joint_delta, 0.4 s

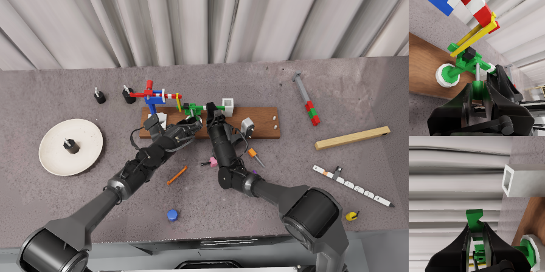R joints 44 112 -61 38 -54 65, 466 -24 118, 98 21 0, 0 -1 -100, 15. L joints -30 92 -61 -76 1 22, 411 34 120, 74 -47 -47, 0 -70 71, 15. Camera 2 9 852, 45 -1 -89, -3 -100 0

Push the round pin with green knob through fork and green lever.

R483497507443513546485 L525503484802562226485
